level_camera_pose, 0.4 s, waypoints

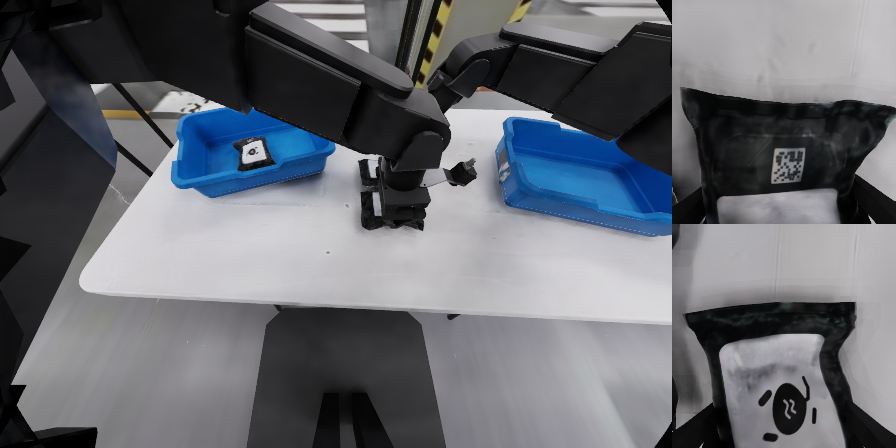R 174 309 421, -39 92 -1, -2 0 100, 65. L 112 309 211, 9 100 0, 0 0 -100, 68. Base. Camera 331, 0 87 50, 100 0 0
R544577355461592499498500600065 L528577303509600500500500400068 B500500500

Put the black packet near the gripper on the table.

R544577356461592499498500600024 L528578303508600500500500400027
